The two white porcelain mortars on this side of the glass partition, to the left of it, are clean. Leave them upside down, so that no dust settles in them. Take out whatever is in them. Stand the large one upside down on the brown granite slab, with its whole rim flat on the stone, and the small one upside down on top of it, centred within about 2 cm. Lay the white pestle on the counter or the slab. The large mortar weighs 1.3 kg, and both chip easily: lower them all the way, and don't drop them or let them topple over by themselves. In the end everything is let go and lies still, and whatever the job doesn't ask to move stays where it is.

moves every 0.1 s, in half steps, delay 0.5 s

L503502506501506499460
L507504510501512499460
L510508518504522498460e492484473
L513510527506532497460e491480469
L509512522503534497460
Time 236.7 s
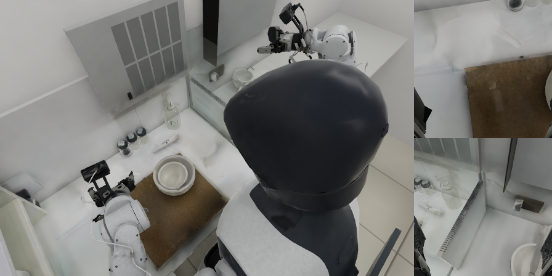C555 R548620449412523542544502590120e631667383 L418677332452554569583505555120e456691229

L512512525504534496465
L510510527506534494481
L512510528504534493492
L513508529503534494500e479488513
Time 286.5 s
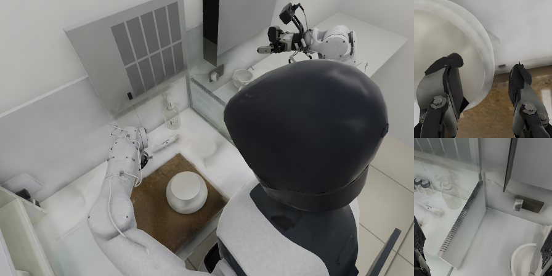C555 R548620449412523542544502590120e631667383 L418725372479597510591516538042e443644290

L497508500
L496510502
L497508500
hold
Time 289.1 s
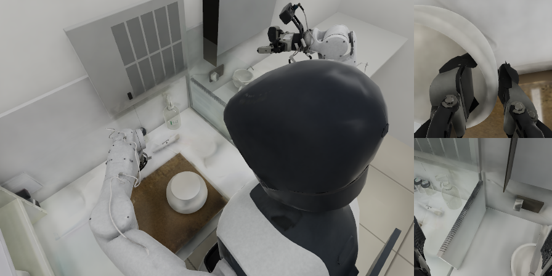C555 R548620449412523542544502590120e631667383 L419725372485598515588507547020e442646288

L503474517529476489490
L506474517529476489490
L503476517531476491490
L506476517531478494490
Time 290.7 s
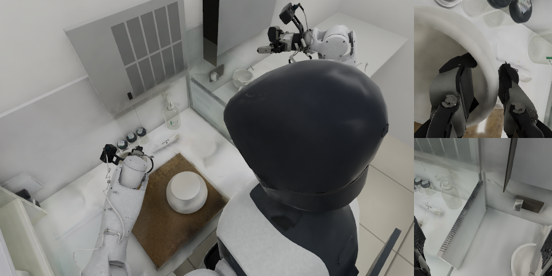C555 R548620449412523542544502590120e631667383 L422709381471558576541436565020e438672256

L500476456525478482490
L496482446522480477490
L497482442522484471490
L496484435518488470490
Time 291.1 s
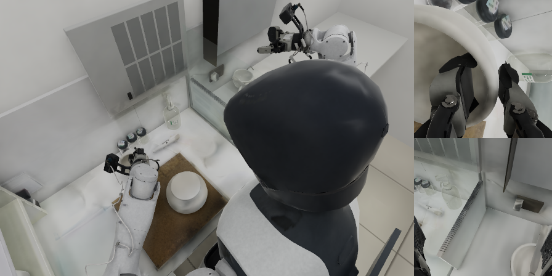C555 R548620449412523542544502590120e631667383 L424706378459544580526422556020e444682250

L494484434518490470490
L497484431519490471490
L500486428518490473490
L500490450512494484490
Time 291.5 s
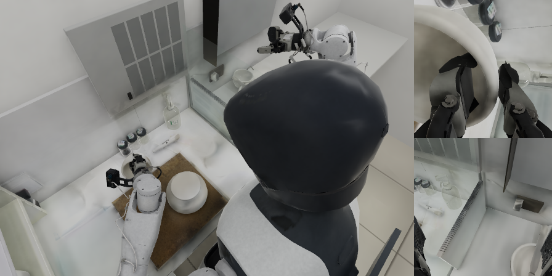C555 R548620449412523542544502590120e631667383 L425705370456539581507412547020e448687241

L505488452513494490490
L514486439518494487490
L515488432518492487490
L521492434518492495490
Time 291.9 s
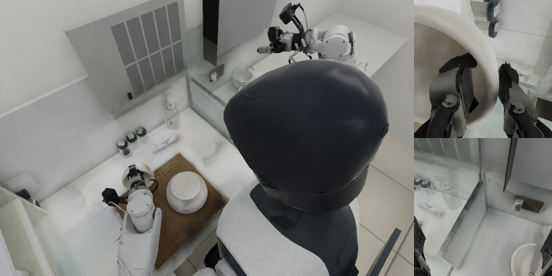C555 R548620449412523542544502590120e631667383 L426704354460540583480408534020e453687225

L528490436518492504490
L535494434517492502490
L523496458510496501490
L525494460510494510490
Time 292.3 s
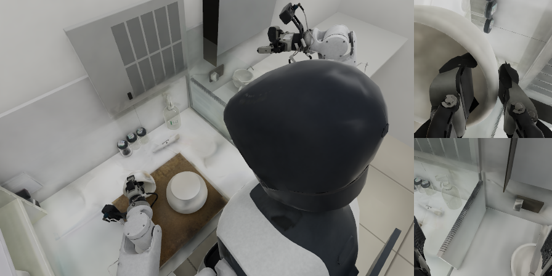C555 R548620449412523542544502590120e631667383 L429704343459535585469408523020e458683211

L531484450516492518490
L541494448514492514490
L544500448513492518490
L548496449515492525490
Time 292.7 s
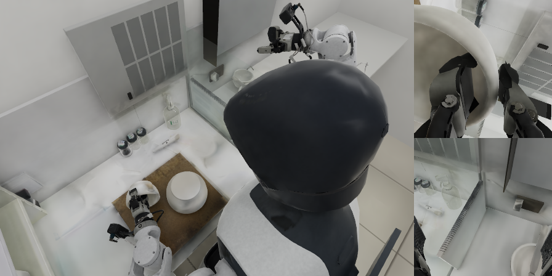C555 R548620449412523542544502590120e631667383 L434704331455526585469406512020e464676199

L537502461510494518490
L536510460509494517490
L536504457512494522490
L533510463510496515490
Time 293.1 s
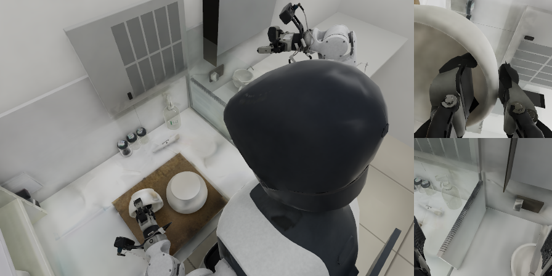C555 R548620449412523542544502590120e631667383 L441701321447508584484401499020e470673192

L523514470507496513490
L518512476507496513490
L517512480506498511490
L512508484506498508490
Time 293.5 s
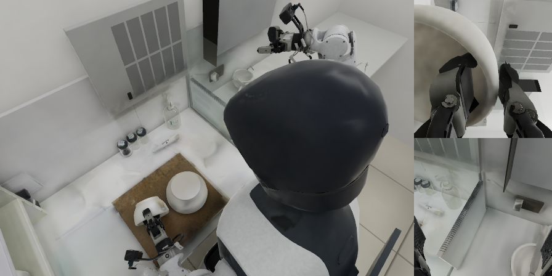C555 R548620449412523542544502590120e631667383 L449702313444492582500400491020e478673189

L507504490504498504490
L503504494
L503504497503500503490
L503506497503498506490
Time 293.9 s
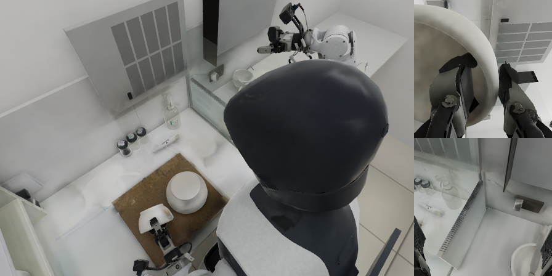C555 R548620449412523542544502590120e631667383 L453705307443484581509401486019e484674187

L503504497503498506490
L500502497
L499502499
L500506500
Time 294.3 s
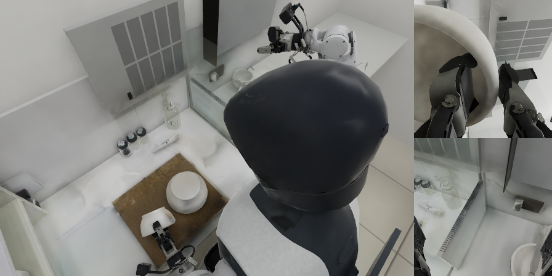C555 R548620449412523542544502590120e631667383 L454707306443482580511402485019e487675187

L500504500
L500504500
L499504499
L499504499
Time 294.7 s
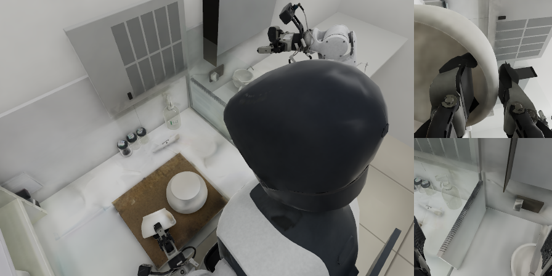C555 R548620449412523542544502590120e631667383 L455708305443479580513402484019e488676188

L499504499
L500504500
L500504500
L499504499
L505506489499500499509
L509508479
L513512469494500497500
L516514463493500496500
L519516460493500496500
L519518460493500496509
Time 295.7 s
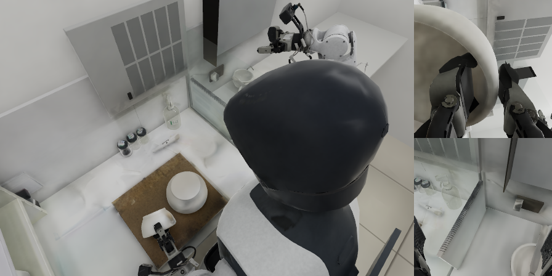C555 R548620449412523542544502590120e631667383 L455708305443479579514402483020e489676187

L519520460493500496500
L519520463493500496509
L514516474494502497500
L511514480494502497509
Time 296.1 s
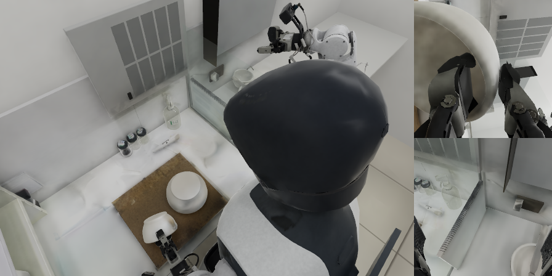C555 R548620449412523542544502590120e631667383 L458710298443482580512402486023e489671185

L511514480
L512514481496500499500
L510510484
L505506491497500497509e490492499
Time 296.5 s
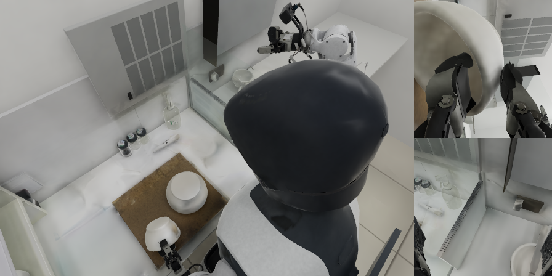C555 R548620449412523542544502590120e631667383 L462713291442486580509401489027e490666182

L504504493e487492499
L506502494
L507502493
L507504490499502499500
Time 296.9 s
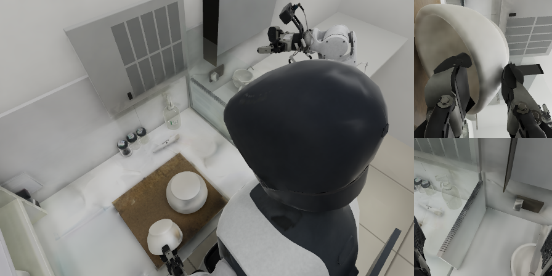C555 R548620449412523542544502590120e631667383 L464715287442489581508401492028e490664181

L505502491
L503500497
hold
L499496501
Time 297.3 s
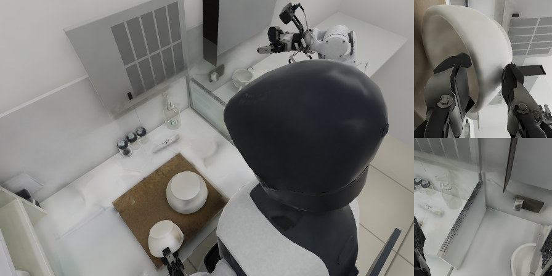C555 R548620449412523542544502590120e631667383 L464716286442490581507401493029e489663181

L499496501
L499496501
L499496501
L499496501
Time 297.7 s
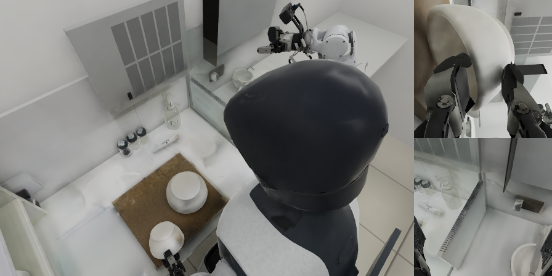C555 R548620449412523542544502590120e631667383 L465717285442491581507400494028e488662181

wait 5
L503500497496504499540
L504502493493506496540
L504498493493506496540
L504490496493506496540
L501486499494504497528
L501486499494504497513
L501498499493504496500e468480505
L504508498493506496500
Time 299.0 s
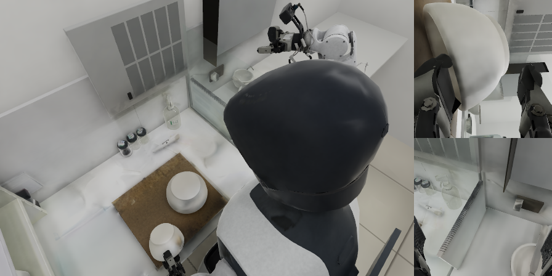C555 R548620449412523542544502590120e631667383 L465716284444494583505400496066e486659180

L508518497493506496500
L510522496493508496500
L508526494491508495500
L507526496491508495500
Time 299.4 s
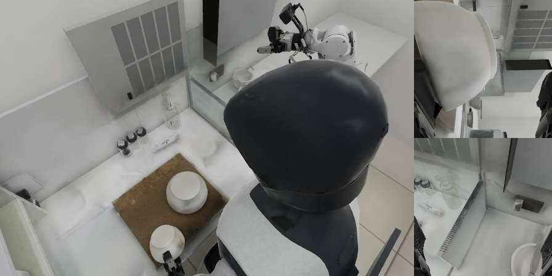C555 R548620449412523542544502590120e631667383 L465714283447499585503400501100e479654180

L508526497493506496500
L507524498491506497500
L507522498491506497500
L507518498494506497500
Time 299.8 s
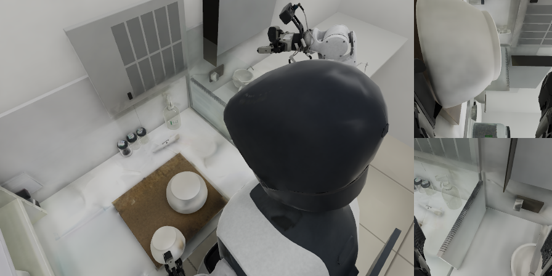C555 R548620449412523542544502590120e631667383 L466717283452505587499400505100e475652182

L504520498
L503524497
L501522499
L500520497
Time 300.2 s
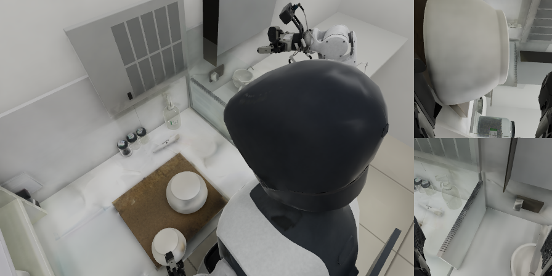C555 R548620449412523542544502590120e631667383 L468721283456510589497401510100e473652182

L500518497
L501516499
L501514499
L500510497
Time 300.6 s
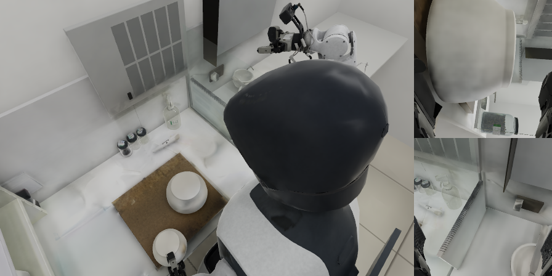C555 R548620449412523542544502590120e631667383 L468725283457512590497401512101e473653183

L505508486
L511506474
L513508469
L512506470
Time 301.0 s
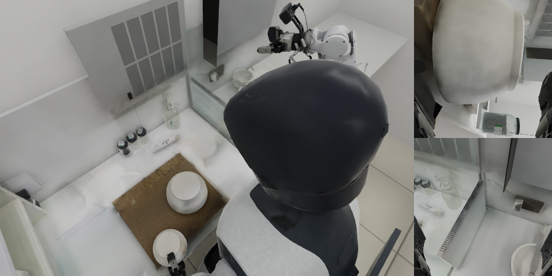C555 R548620449412523542544502590120e631667383 L468727283457511590497401511101e474655182

L509506476
L507506481
L505502486
L505500486
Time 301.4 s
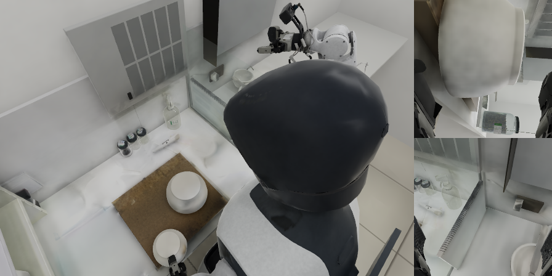C555 R548620449412523542544502590120e631667383 L470727280457511590497401511101e475654182

L505500486
L504498487
L504498487
L504498490
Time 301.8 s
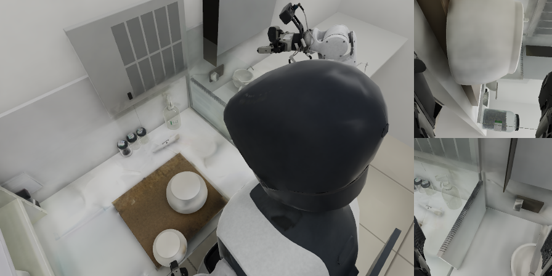C555 R548620449412523542544502590120e631667383 L471727276457511590497401511101e476653181

L503502494
hold
hold
hold
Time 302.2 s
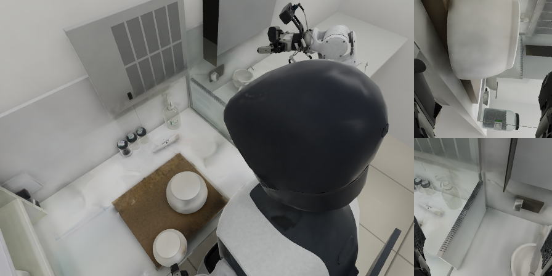C555 R548620449412523542544502590120e631667383 L472726274457511590497401511101e476651181

hold
L501484499495504509515
L501466499488508516515
L500458500485510519509
L503456500486510517500
L503474500477512547500e433476535
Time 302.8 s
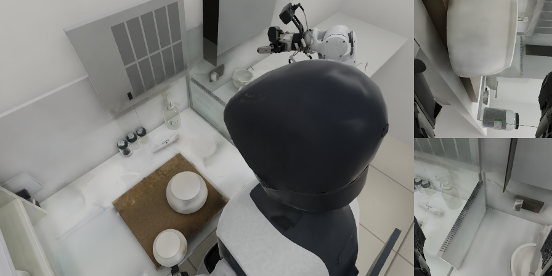C555 R548620449412523542544502590120e631667383 L473726274457512590497401511101e474649181

L506492500466516579500e457498525
L504498501464518587500
L501500501465516586500
L500500500465514586500
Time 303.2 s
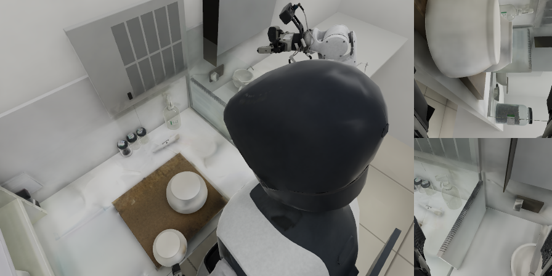C555 R548620449412523542544502590120e631667383 L472718273460514591511403520115e467643184

L499500499464512587500e482506513
L499500499464514587500e472508520
L504496504465518586500
L497500511483508553500
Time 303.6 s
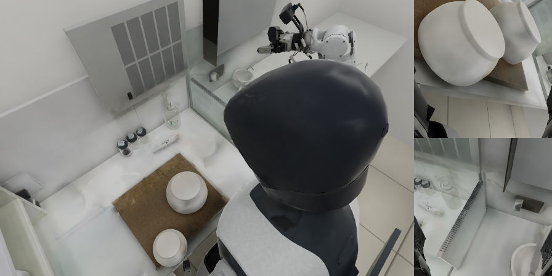C555 R548620449412523542544502590120e631667383 L472716273463514592568437537115e460641188

L492500520502502521500
L482500533509500520500
L477500544512500525500
L473500552510500521500
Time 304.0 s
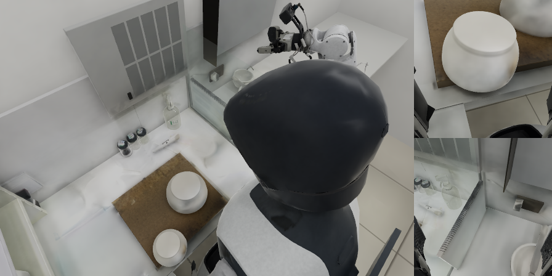C555 R548620449412523542544502590120e631667383 L472714273463515592593504537115e460643188

L474500550507498513500
L484498531504498507500
L488500524
L489502526
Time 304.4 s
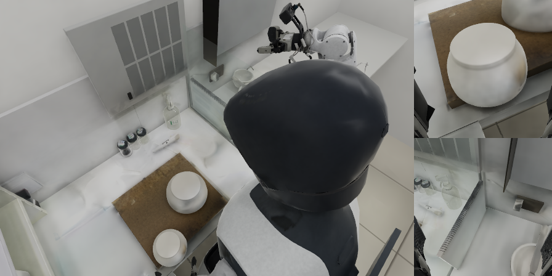C555 R548620449412523542544502590120e631667383 L470714280464504593592518535115e464647186

L489498526
L493498519
L495498514e517508494
L496498513e521508492
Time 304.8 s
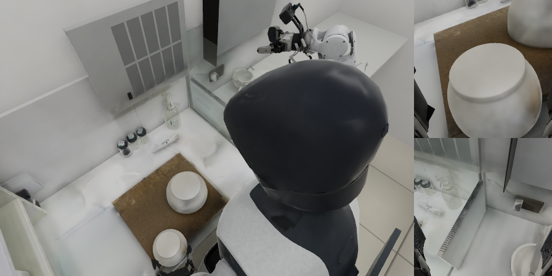C555 R548620449412523542544502590120e631667383 L466714287463499593590523536115e468654185

L492498511
L495500511
L496498510
L496498510
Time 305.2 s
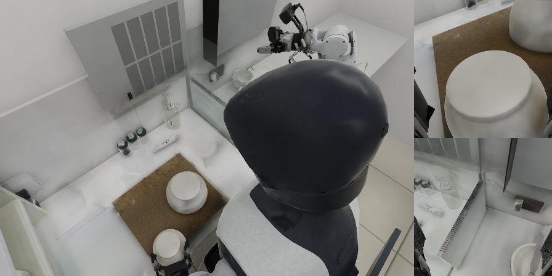C555 R548620449412523542544502590120e631667383 L465714292463499593590523536115e469656185

L497500511
L499498507
hold
Le510502496
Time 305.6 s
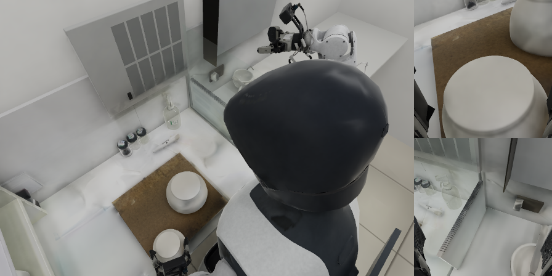C555 R548620449412523542544502590120e631667383 L463714294463499593590523537115e471657185

Le510502496
hold
hold
hold
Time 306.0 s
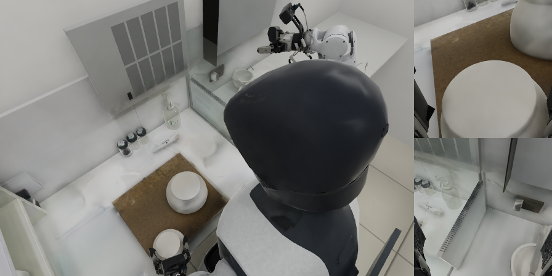C555 R548620449412523542544502590120e631667383 L463714295463499593590523537115e471658185

L497500506
L495500509
L495498511
L496498507
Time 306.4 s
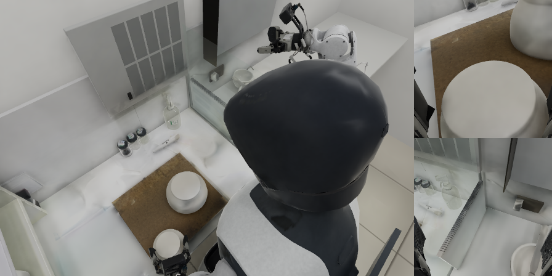C555 R548620449412523542544502590120e631667383 L463714295463499593590523537115e472658185

hold
hold
hold
L501500501500502500460
L500500500500500500460
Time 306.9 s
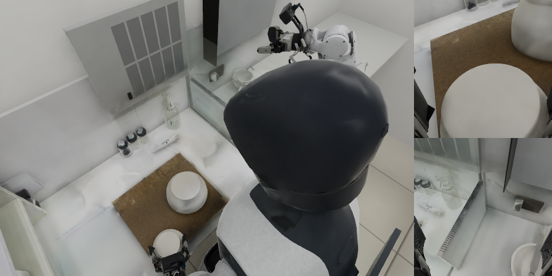C555 R548620449412523542544502590120e631667383 L462714296462499593590523537115e472659185

L500500500500500500460
L500500500500500500465
L500500500500500500465
L500500500500500500465
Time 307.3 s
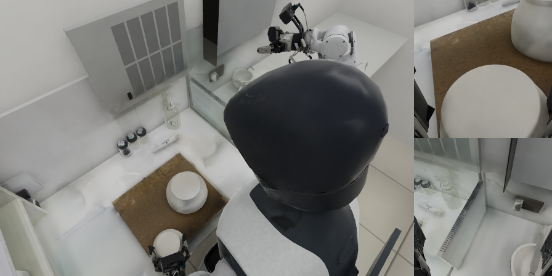C555 R548620449412523542544502590120e631667383 L462714297463499593590523536102e472659185

hold
hold
hold
hold
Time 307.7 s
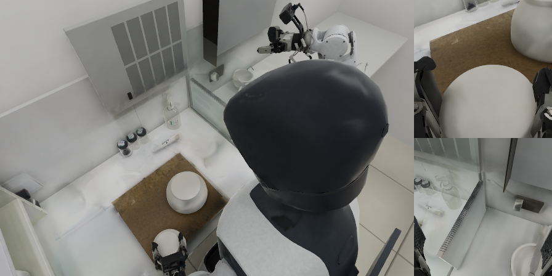C555 R548620449412523542544502590120e631667383 L462714297463499593590523536086e472659185

L499494501
L497486503
L492464514
L486446529
L477438547
L469440559504504501490
L467442563506504503490
L470450563504504504490e489516512
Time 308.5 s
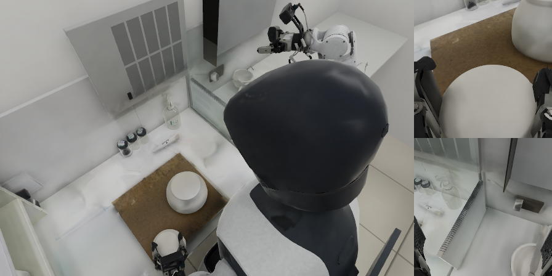C555 R548620449412523542544502590120e631667383 L461712297462501593590522537086e470657185

L477462547504504504490e496516507
L473452552506506503490
L470446563504510501490
L477432567506516506490
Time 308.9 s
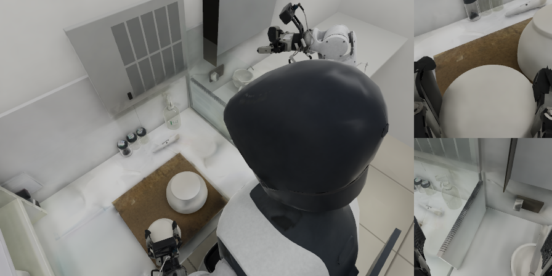C555 R548620449412523542544502590120e631667383 L455702307463501593591522536086e464656188

L486434561504520504490
L510446559504524504490
L532454559504524504490
L522472535503514503490
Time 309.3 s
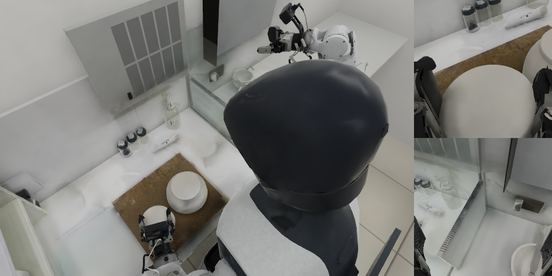C555 R548620449412523542544502590120e631667383 L450696318467501595592521532086e461658190

L530478532504512501490
L549488541503518500490
L543486536504514501490
L540488533504512501490
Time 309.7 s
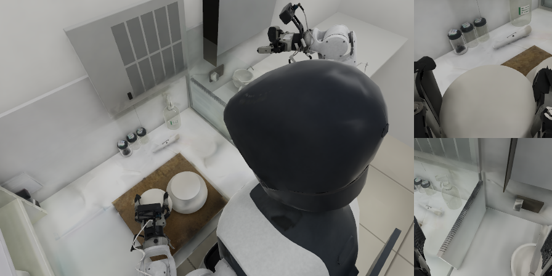C555 R548620449412523542544502590120e631667383 L452688330483501599596522516086e457660194

L555494538503516500490
L545494532503512500490
L539496529503510500490
L542502529503512500490e496530530
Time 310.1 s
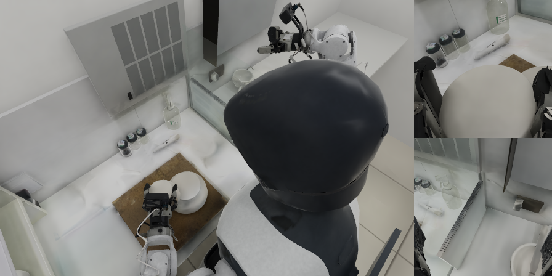C555 R548620449412523542544502590120e631667383 L459686337493500600597523507086e457668198

L537500527503512500490e495526528
L522498518503506500490
L516500512503504500490
L519504512501504501490
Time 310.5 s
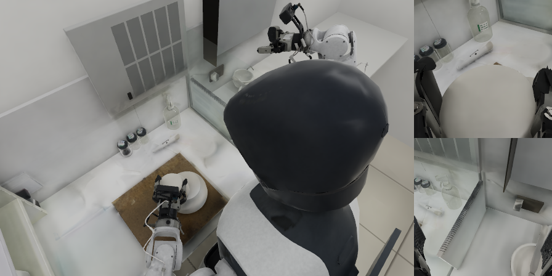C555 R548620449412523542544502590120e631667383 L468686343501500600597523499086e458675202

L516504512501504501490
L513502510503504500490
L507500507
L506500506
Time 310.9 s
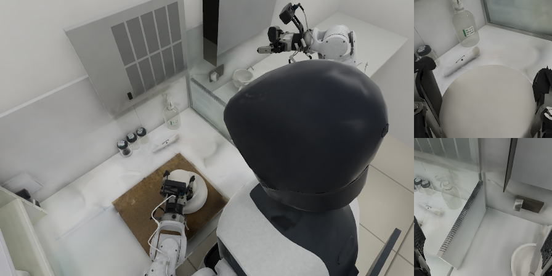C555 R548620449412523542544502590120e631667383 L474687347507500600597522493086e459680207

L506502506503502500490
L507502504
L506500503
L503500503
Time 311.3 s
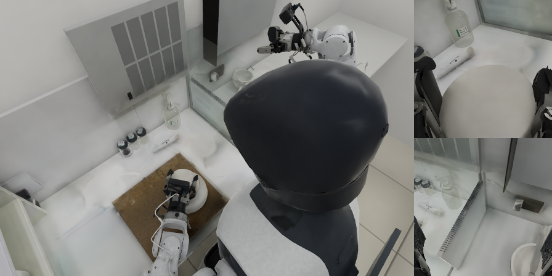C555 R548620449412523542544502590120e631667383 L477690349510500600597523490086e459683209

L503502503
hold
hold
hold
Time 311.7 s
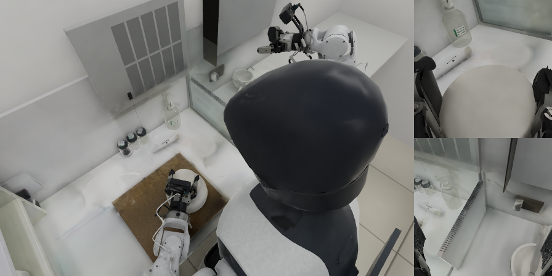C555 R548620449412523542544502590120e631667383 L478691350511500599597523490086e460684209

hold
L500500500500502500530
L500500500500502500530
L499502499500500500525
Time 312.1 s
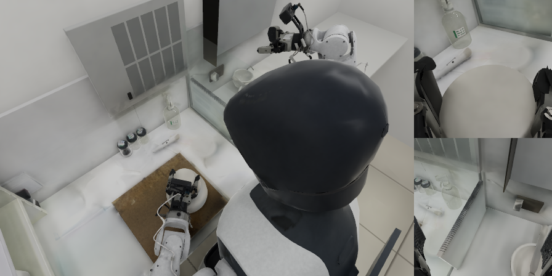C555 R548620449412523542544502590120e631667383 L478691350511499599597523490086e460684210

L499502499500500500507
hold
hold
hold
L500500497
